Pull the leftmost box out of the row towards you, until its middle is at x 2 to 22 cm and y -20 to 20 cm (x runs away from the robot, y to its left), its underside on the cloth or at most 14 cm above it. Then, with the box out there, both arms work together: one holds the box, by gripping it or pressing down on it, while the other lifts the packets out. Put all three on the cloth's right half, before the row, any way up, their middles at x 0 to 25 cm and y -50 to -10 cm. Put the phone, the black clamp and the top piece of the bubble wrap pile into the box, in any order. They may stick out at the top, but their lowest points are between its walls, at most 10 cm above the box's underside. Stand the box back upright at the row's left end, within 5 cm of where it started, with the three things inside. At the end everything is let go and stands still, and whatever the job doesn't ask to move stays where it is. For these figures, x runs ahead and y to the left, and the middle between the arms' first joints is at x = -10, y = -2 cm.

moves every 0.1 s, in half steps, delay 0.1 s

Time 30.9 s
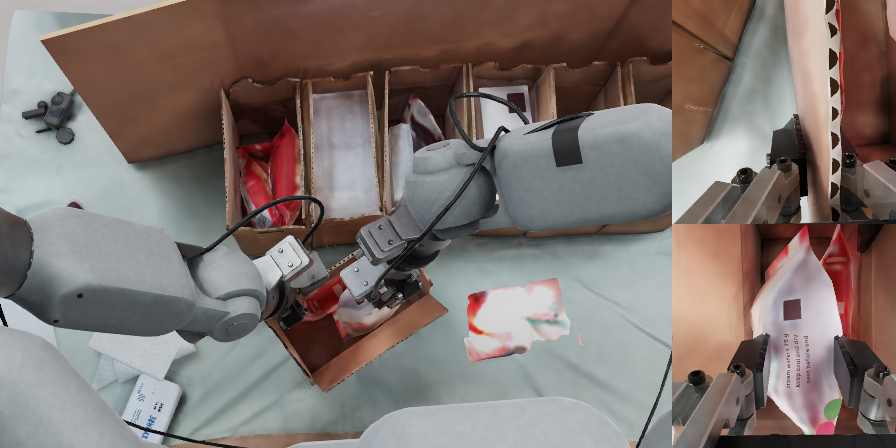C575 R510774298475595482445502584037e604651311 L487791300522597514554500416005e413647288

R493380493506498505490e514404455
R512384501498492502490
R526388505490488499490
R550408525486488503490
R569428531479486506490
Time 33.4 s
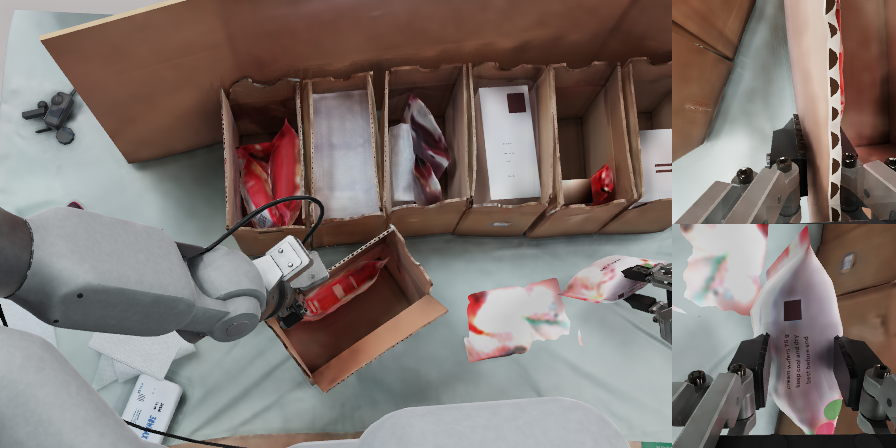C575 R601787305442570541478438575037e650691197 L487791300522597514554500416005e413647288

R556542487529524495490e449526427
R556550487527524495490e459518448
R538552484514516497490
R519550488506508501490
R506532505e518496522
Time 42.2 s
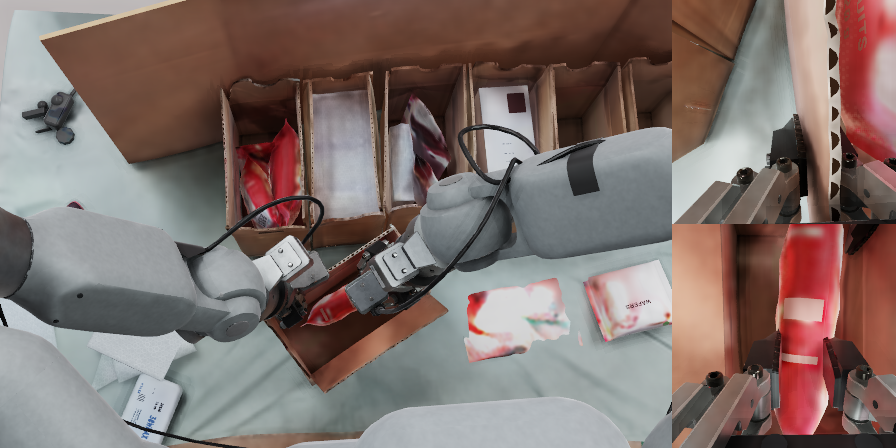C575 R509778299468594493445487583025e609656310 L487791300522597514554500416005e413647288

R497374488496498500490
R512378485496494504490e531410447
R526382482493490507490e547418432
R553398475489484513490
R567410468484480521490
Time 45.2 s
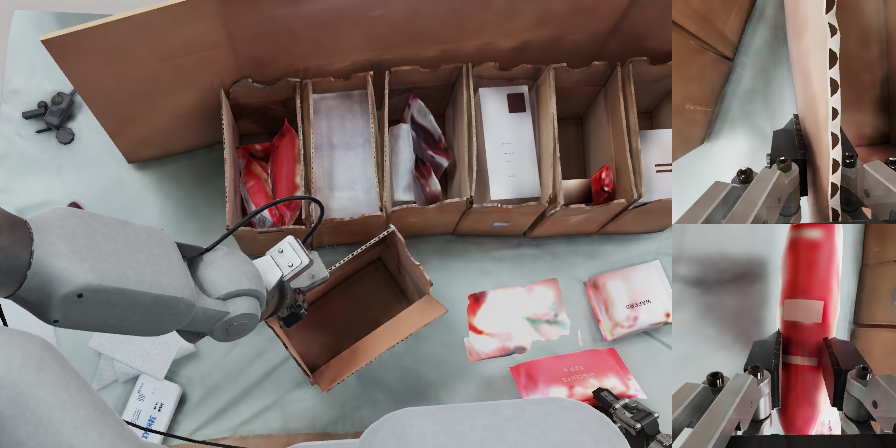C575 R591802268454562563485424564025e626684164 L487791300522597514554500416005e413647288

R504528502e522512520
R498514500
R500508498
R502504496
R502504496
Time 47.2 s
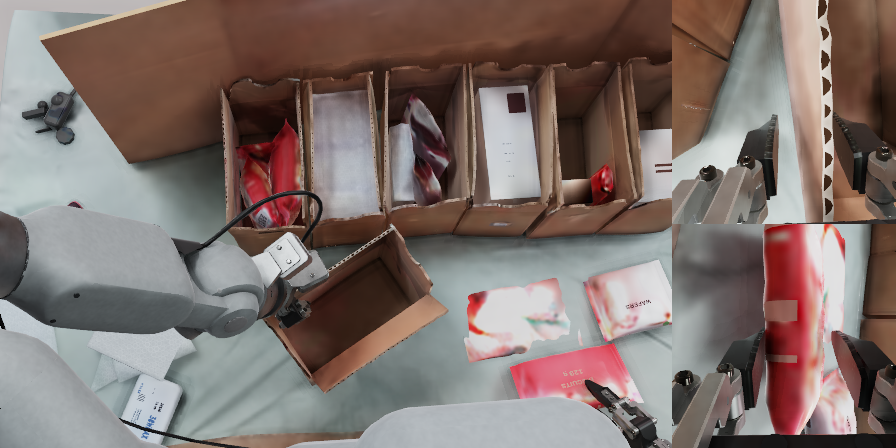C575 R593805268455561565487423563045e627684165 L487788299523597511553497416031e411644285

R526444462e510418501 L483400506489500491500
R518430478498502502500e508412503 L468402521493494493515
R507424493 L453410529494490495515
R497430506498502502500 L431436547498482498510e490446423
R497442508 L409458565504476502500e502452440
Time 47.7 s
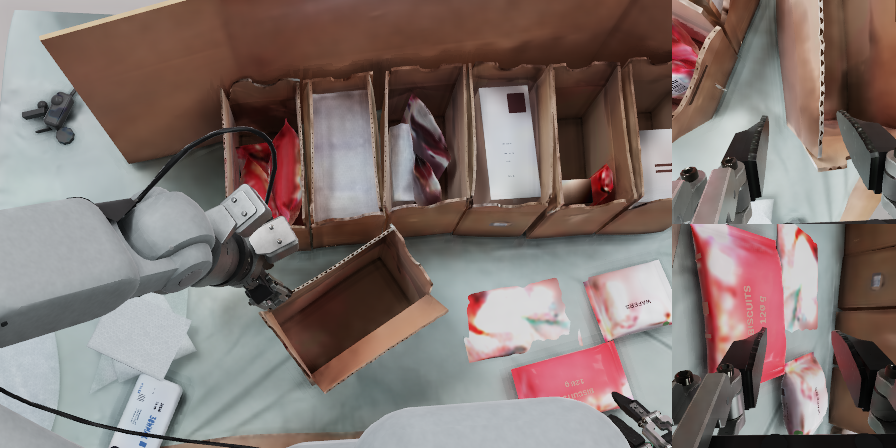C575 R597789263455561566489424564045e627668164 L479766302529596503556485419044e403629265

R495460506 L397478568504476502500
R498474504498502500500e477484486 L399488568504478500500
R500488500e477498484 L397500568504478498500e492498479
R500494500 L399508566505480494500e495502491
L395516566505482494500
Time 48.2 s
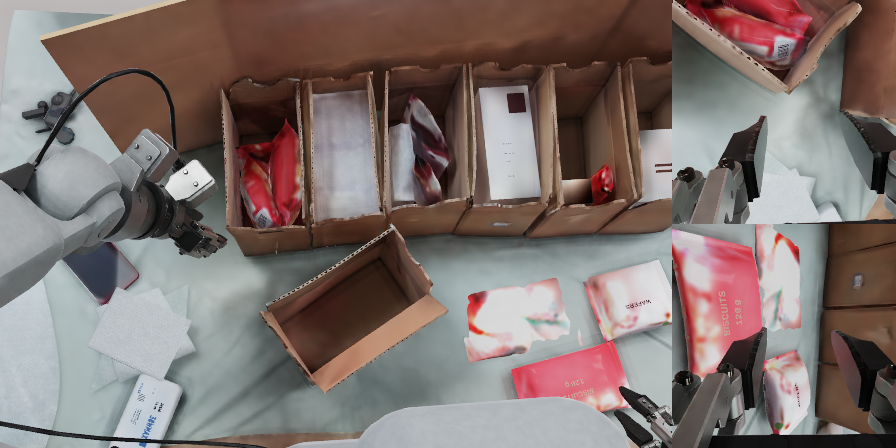C575 R596782264456561566491424565045e623662162 L456762318530595510570486430045e401625255

L395520566505482494500
L399526564505484494500
L399530564505484492500
Re491508493 L399530564505486492500
Re491508493 L399530564505486492500
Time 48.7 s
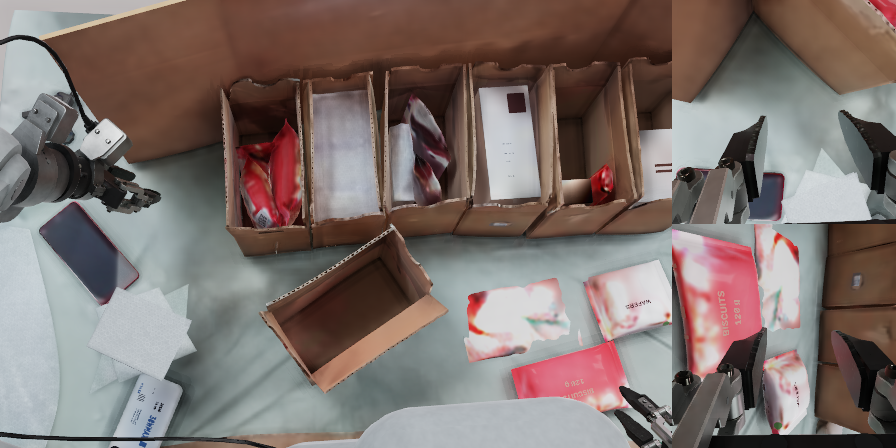C575 R596782264456562566491424565045e623662162 L432767334535592518578483440045e397633256

L401532567505484494500e480560520
L401536567505484494500e484564524
L407540567504486498500
L409546569504486504500
L419556568501488510500
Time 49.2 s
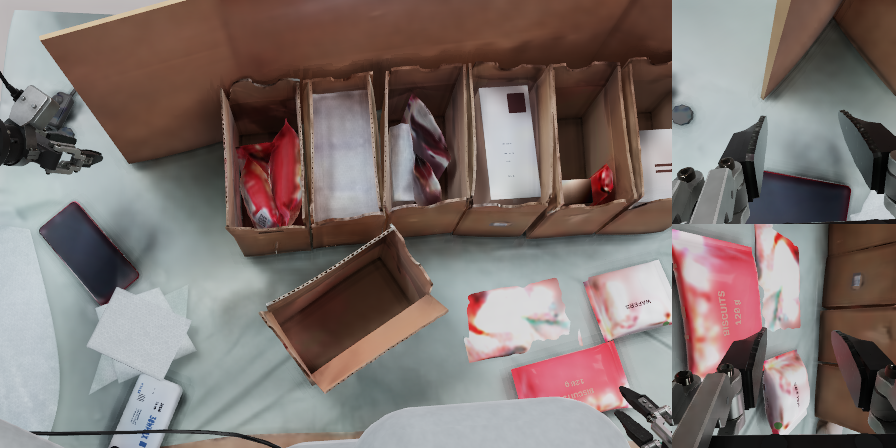C575 R596782264456561566491424565045e622663161 L409776351536589527584481449045e395647265

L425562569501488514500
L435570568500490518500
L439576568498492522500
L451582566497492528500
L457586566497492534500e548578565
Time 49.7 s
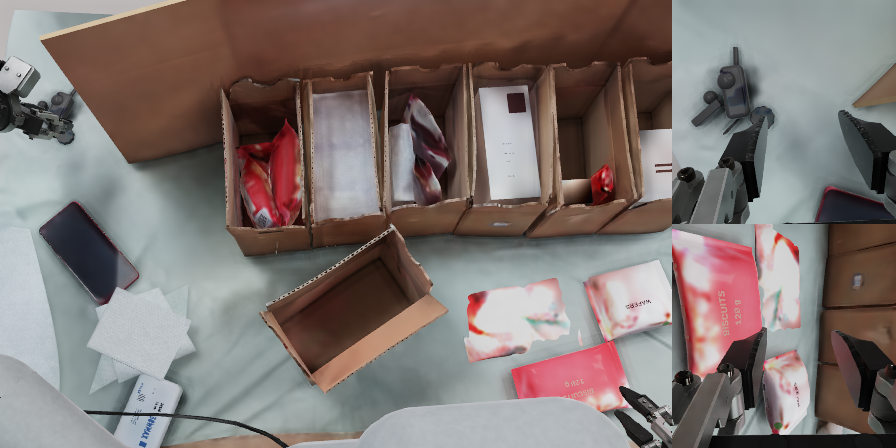C575 R596782264456561566491424565045e622663161 L392792369519594529590495457045e403661282

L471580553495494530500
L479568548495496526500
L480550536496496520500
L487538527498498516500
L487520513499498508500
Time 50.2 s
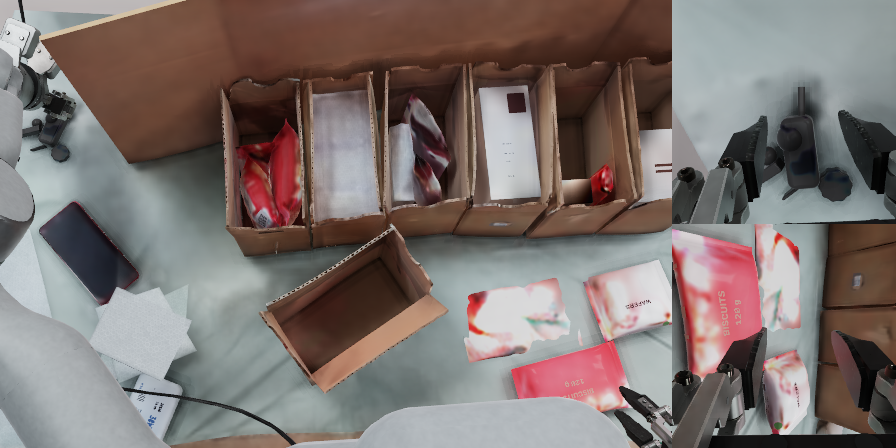C575 R596782264456561566491424565045e622663161 L386808381496596527591514461045e414677294

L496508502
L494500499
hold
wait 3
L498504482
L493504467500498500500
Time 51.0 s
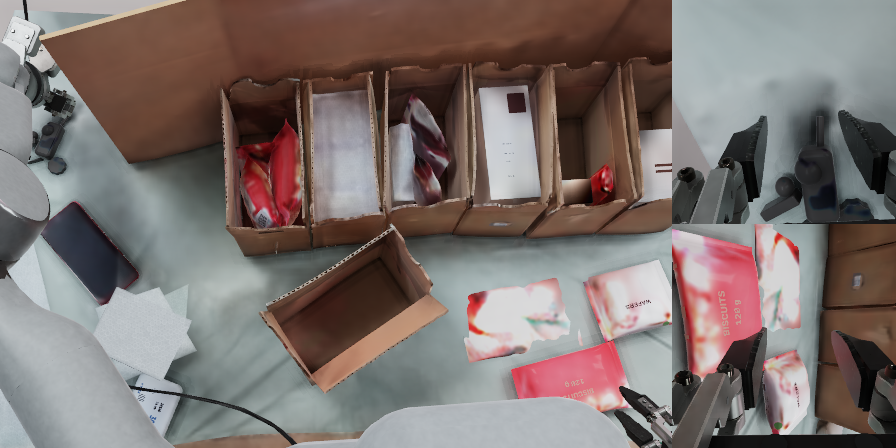C575 R596782264456561566491424565045e622663161 L385810382494596526591516461045e415680295

L489504447500496500500
L488506435
L495520453
L500532482498498500500
L502530504
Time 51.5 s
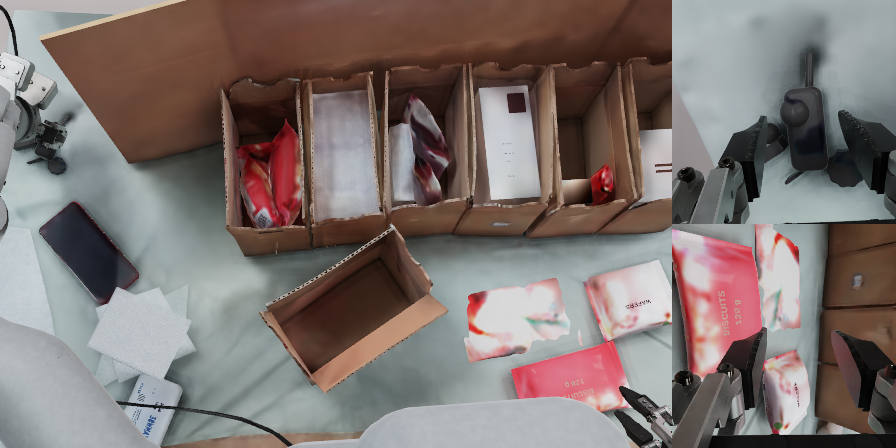C575 R596782264456561566491424565045e622663161 L382813370493596526592516464045e409675290

L499526508
L497516508
L499510508
L499504506502502500460
L500502504502502500460
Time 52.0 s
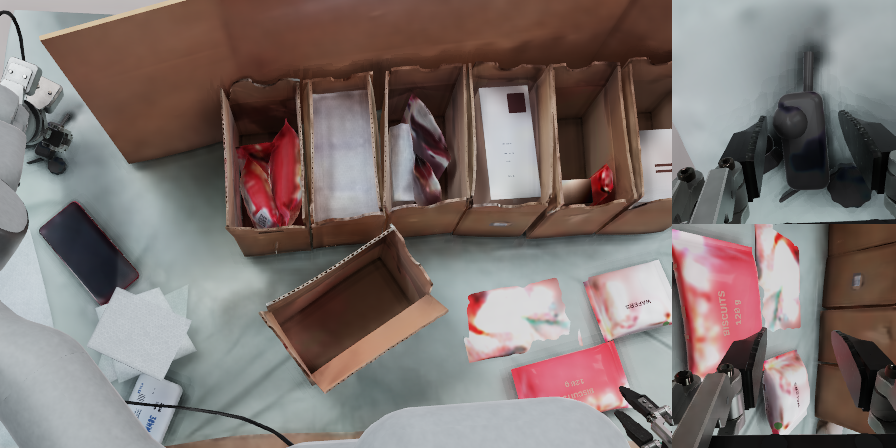C575 R596782264456561566491424565045e622663161 L382818371493596526592516464040e411680292

L500500502500500500466
L500500500500500500468
L500500500500500500468
L500500500500500500468
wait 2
L502464498
L502428496
L522406478501498494490
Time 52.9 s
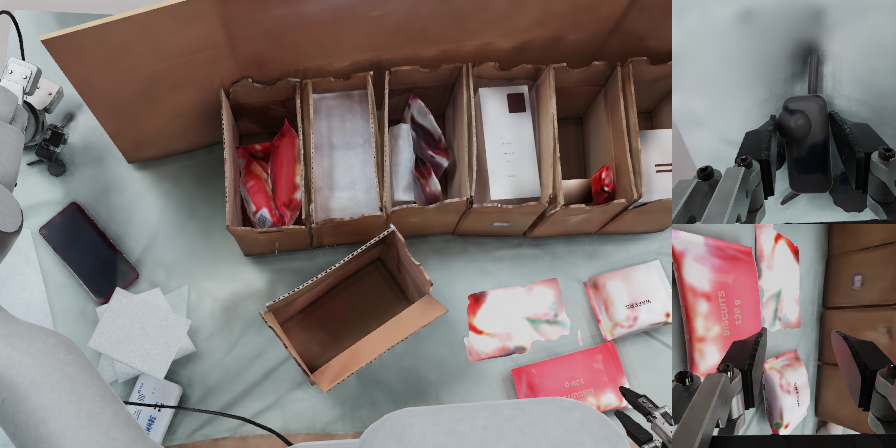C575 R596782264456561566491424565045e622663161 L382815370493596525592516464033e410677290

L545408454499498490490
L563426430495496485490
L574434427496496483490
L576438423498496482490
L576436423498496484490
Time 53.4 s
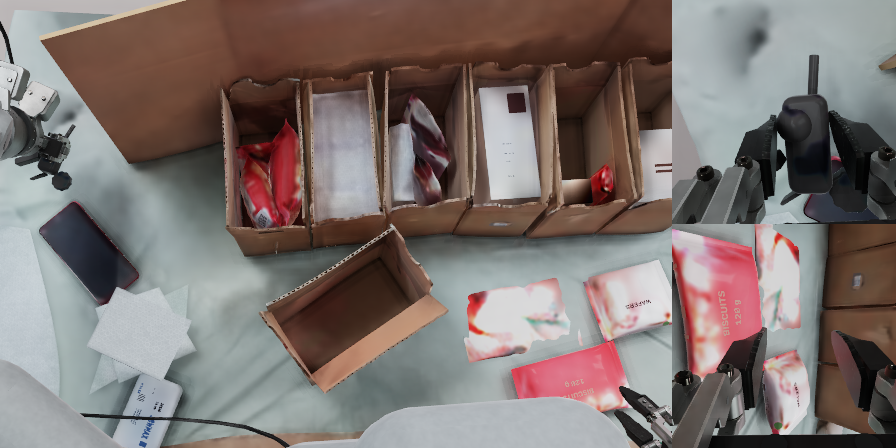C575 R596782264456561566491424565045e622663161 L393796356501597523594507468033e400655277

L578438425497498486490
L585436432499500488490
L589438436499504492490
L594440439499508492490e501444452
L600440446500512496490e515436469
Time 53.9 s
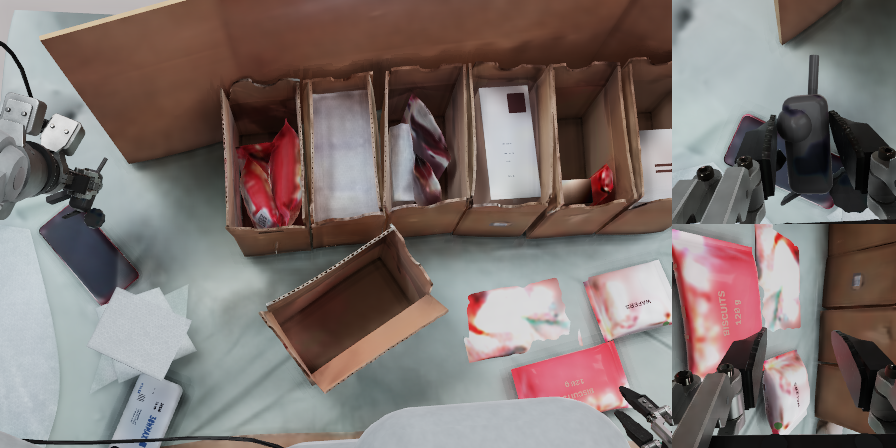C575 R596782264456561566491424565045e622663161 L413781338511597521595497468033e393643259

L596444447502514502490
L605446452502518504490
L607448456502520504490e538436502
L610450463503522506490e552430519
L604456462503522510490
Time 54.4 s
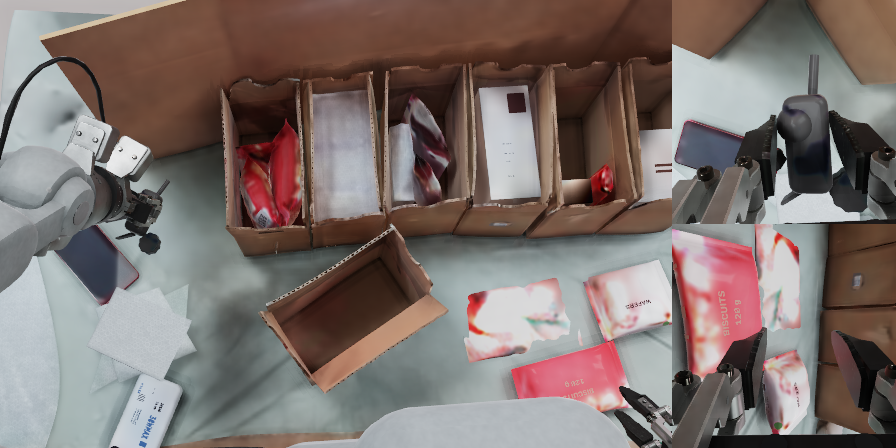C575 R596782264456561566491424565045e622663161 L437768327511597522590500456033e399629255

L611462459501524508490
L615464459501524506490
L613472457502522504490e565452537
L613476455502520504490e570454543
L609484453500520504490
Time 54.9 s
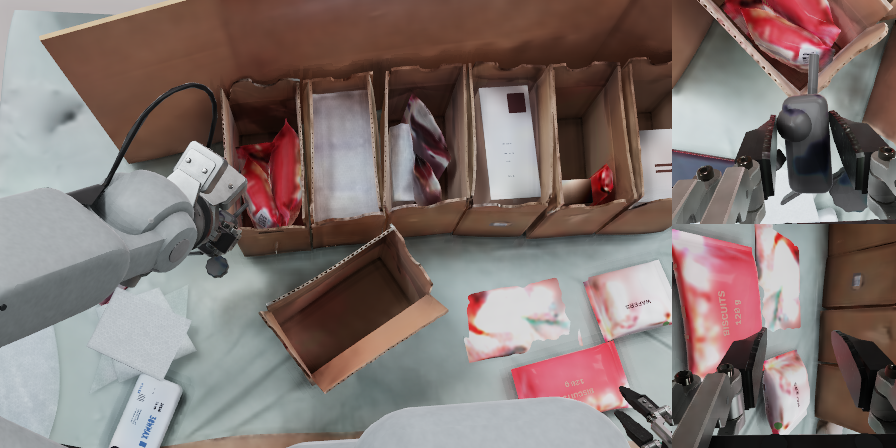C575 R596782264456561566491424565045e622663161 L464760317509597522581506441033e412617262

L613492451498520500490
L612500447496518498490
L610504447496516496490
L610506445494514495490
L610506445494514495490
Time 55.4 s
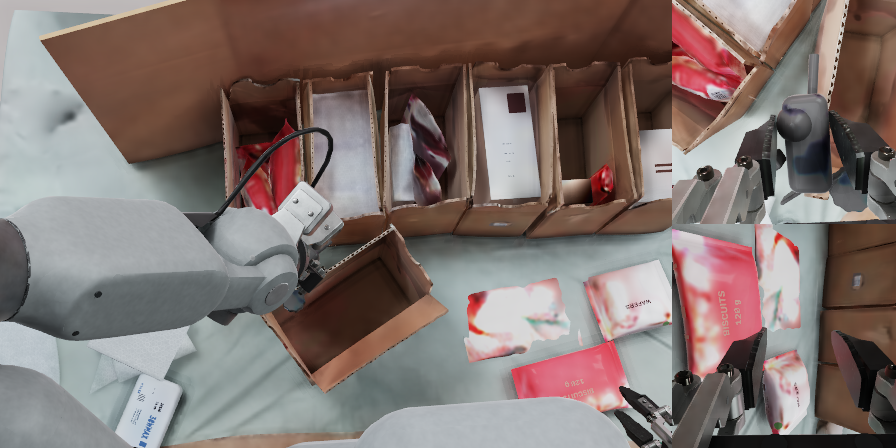C575 R596782264456561566491424565045e622663161 L492758305512598518572504431033e427614275

L601522456496516496490
L590538463496514496490e552554580
L552564485496506498490e526580581
L523582506
L503592514
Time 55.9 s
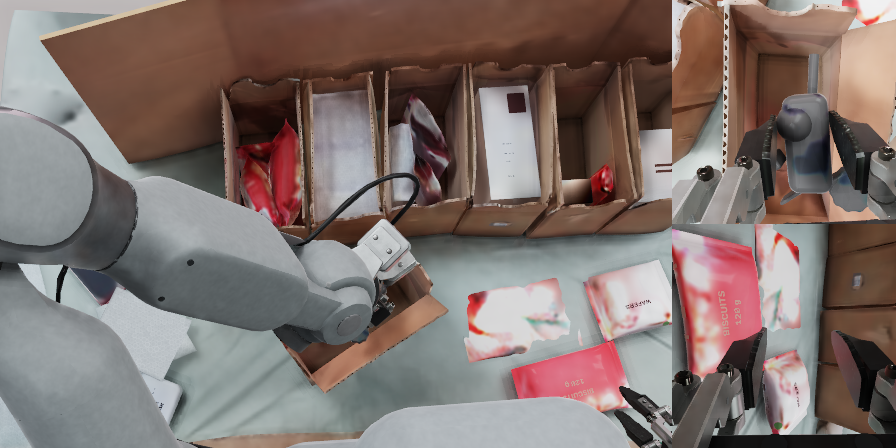C575 R596782264456561566491424565045e622663161 L511768298517597515565500424033e440625292

L498594516e498604556
L501596512e487616551
L507600507
L510598505
L505600507e497614526
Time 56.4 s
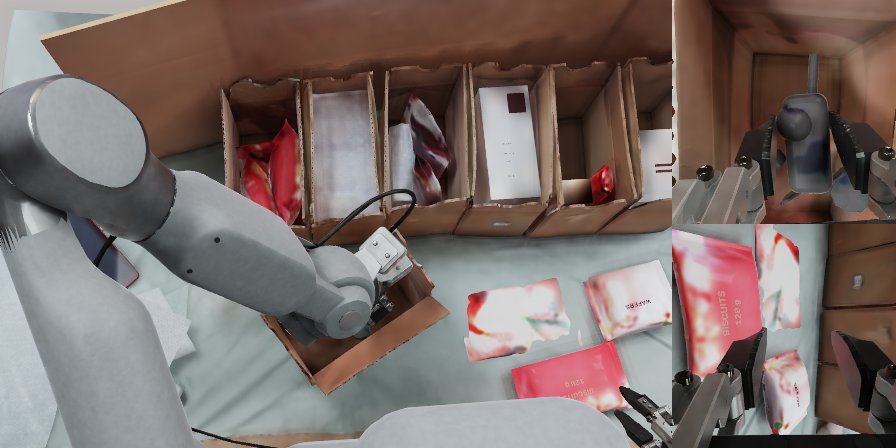C575 R596782264456561566491424565045e622663161 L513792301517598514566500424033e442649305

L505596509e484618517
L508592505
L508564505
L504542504e488554497
L502524504e479544494
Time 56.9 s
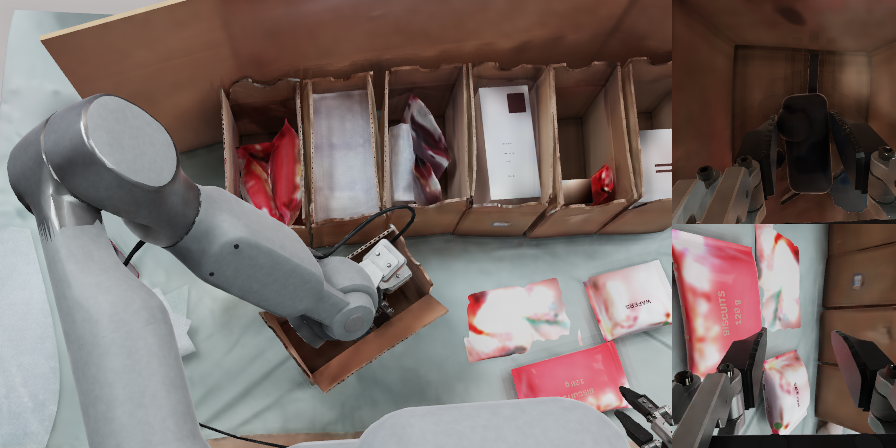C575 R596782264456561566491424565045e622663161 L514812302516598514565500424033e442670309

L502520502
L504510502
L502502504
hold
hold
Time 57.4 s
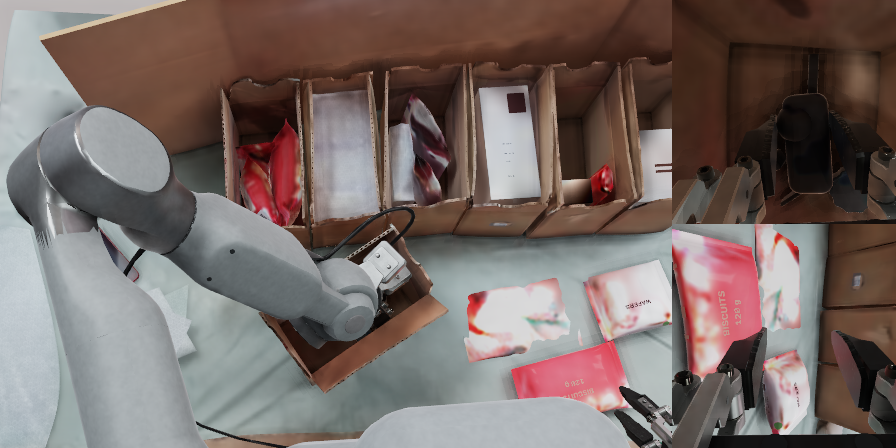C575 R596782264456561566491424565045e622663161 L514815302516598514566499425033e440676309

hold
hold
hold
L502500502502500500514
L500500502502500500507
L500500500500500500505
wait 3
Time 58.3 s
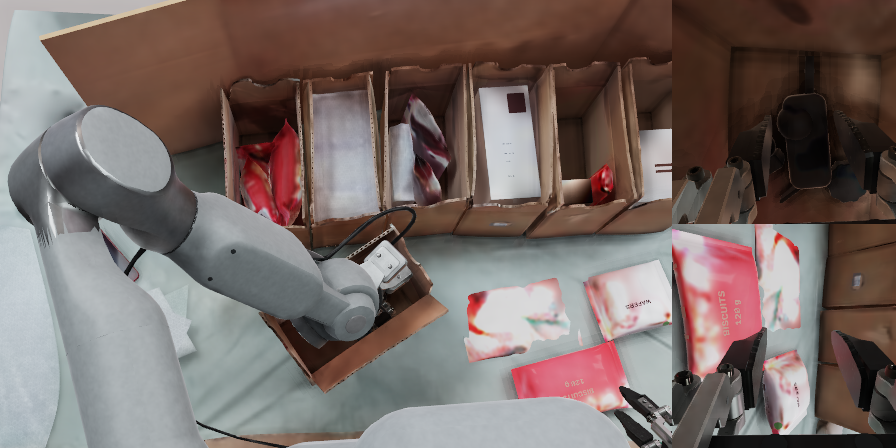C575 R596782264456561566491424565045e622663161 L515815303517598514566500425040e440674308

L494466497
L492432495
L495398493
L493384491e443428470
L493376493e439426462
L497376492
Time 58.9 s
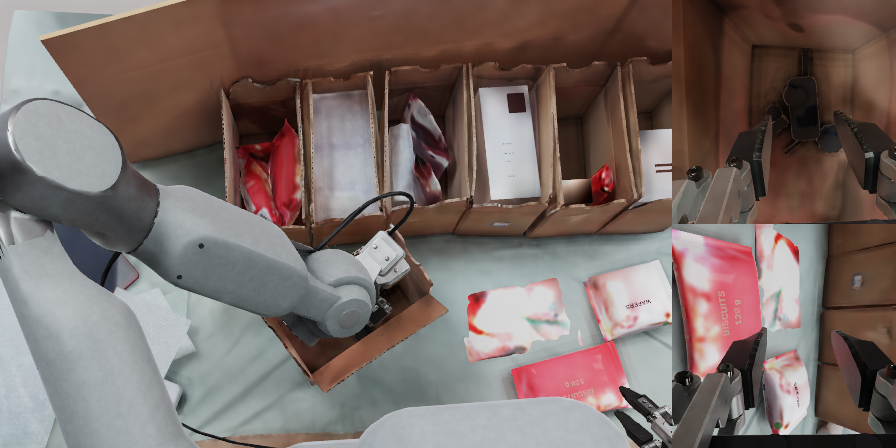C575 R596782264456561566491424565045e622663161 L511795301515598514566500425040e432661304

L495376493
L492378495
L466396515505492492500
L440414534507482487500
L415440548508470485500e390470377
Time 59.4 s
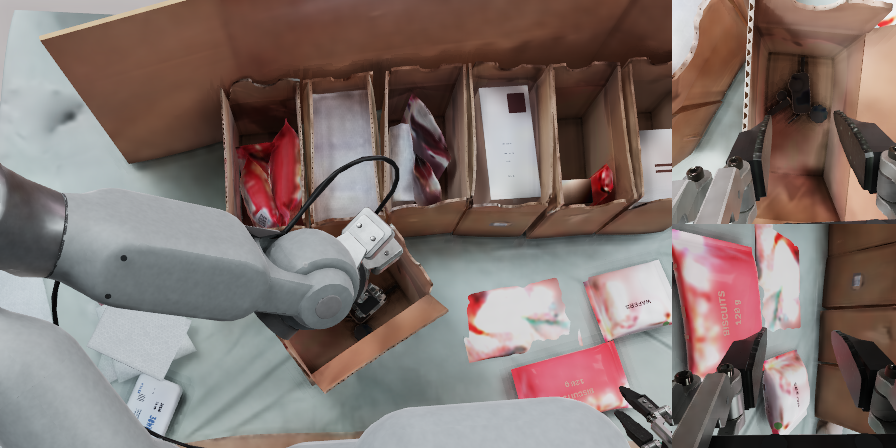C575 R596782264456561566491424565045e622663161 L506767302519597515569498428040e416644288

L409456551510468483500e396490369
L409474545510466483500
L416486534508464483500
L426500519508464481540
L432508513508466481540
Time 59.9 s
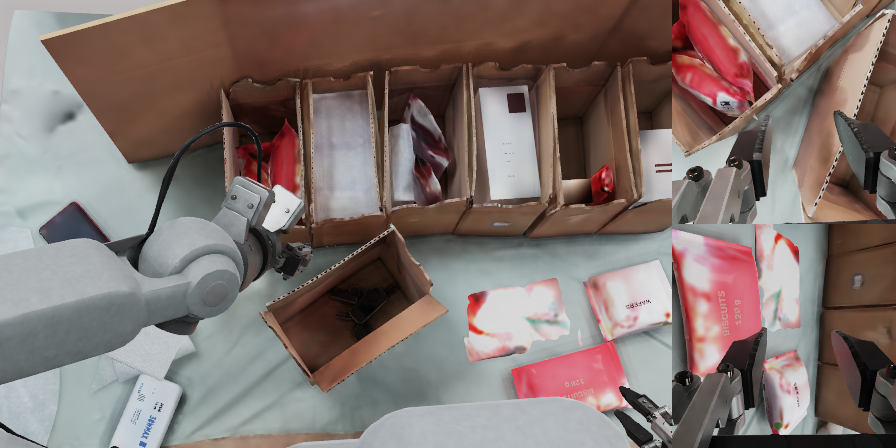C575 R596782264456561566491424565045e622663161 L484759313526592530587491451045e391647256

L440518500506466480540e457566387
L442522500506466480522e467576382
L446528493506466480511
L448532493508464481500
L453536487506464480500
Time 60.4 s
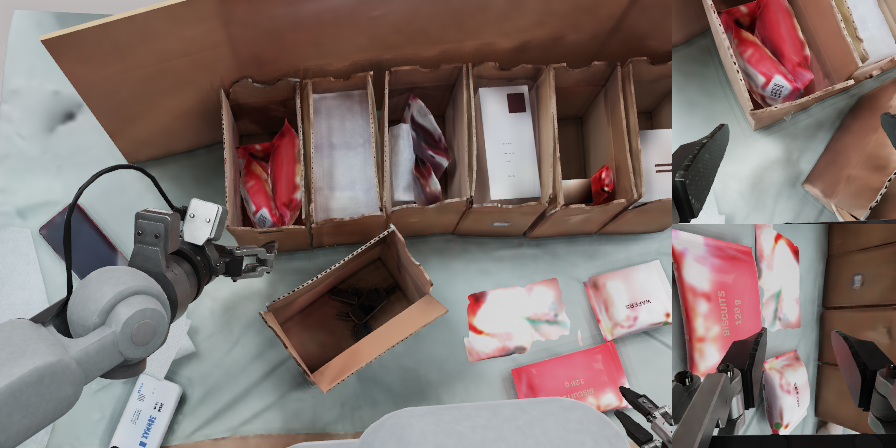C575 R596782264456561566491424565045e622663161 L468764315529584546595479478091e382668224

L453538485506466480500
L449544487508464483500
L443548486506462484500e540540405
L439554484505462488500e533522431
L431558485505462492500
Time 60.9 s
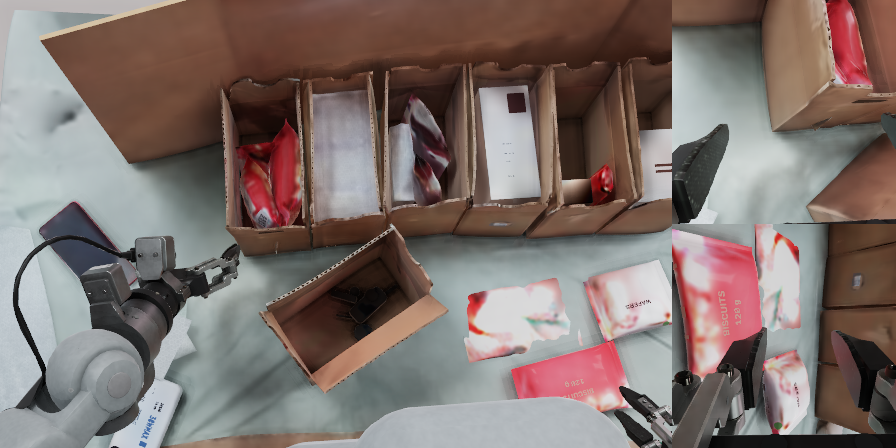C575 R596782264456561566491424565045e622663161 L455773313524576561593465506092e389691193

L429566485502462498500
L425568491502462504500
L424568496501464510500
L422568498499464514500
L425566503496468518500e534580501
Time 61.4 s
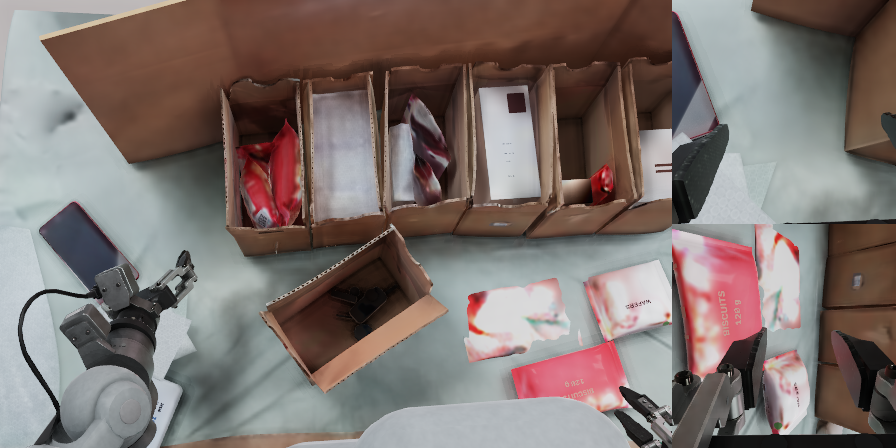C575 R596782264456561566491424565045e622663161 L434790311499574567587468537092e396701185

L429564507496470522500e539588508
L433560511494472523500
L434560514493474525500
L442552514494480523500
L451548511494482521500
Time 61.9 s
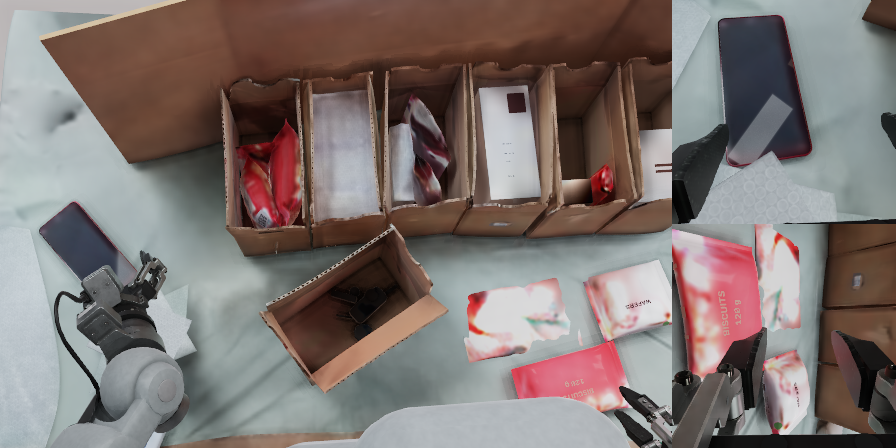C575 R596782264456561566491424565045e622663161 L415805312466573559579489560092e405720189

L461534510494486518500e534554521
L473528507497490512500
L485512507499494506500
L496504502
hold
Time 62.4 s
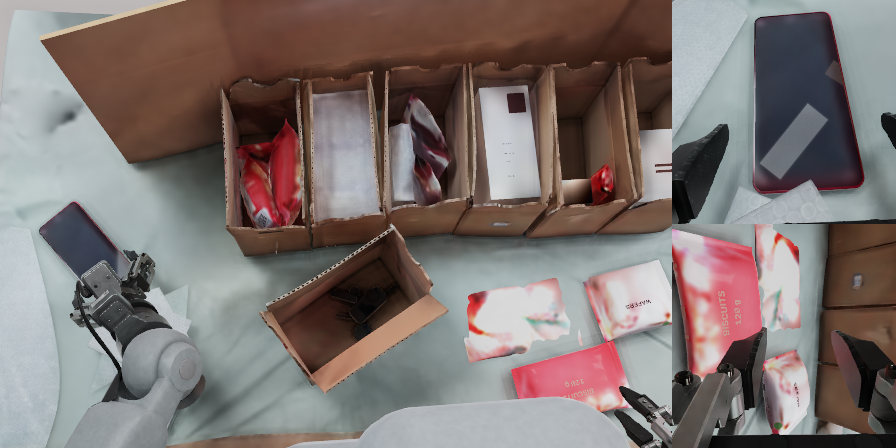C575 R596782264456561566491424565045e622663161 L408812313452571552574500567092e411731193

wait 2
L500506502
L500512502
L500522500
L500528502
L500526500
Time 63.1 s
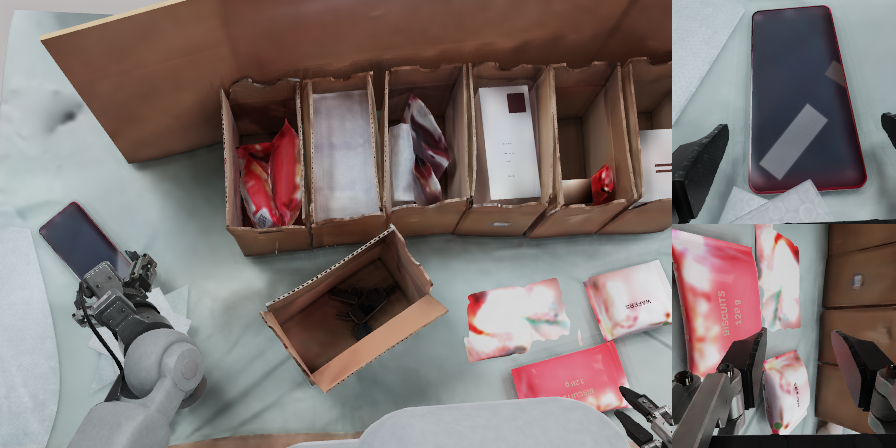C575 R596782264456561566491424565045e622663161 L408815313452571552574500567092e412732194

L500522500
L500514502
L500508502
L500502502500500500460
L500502502500500500460
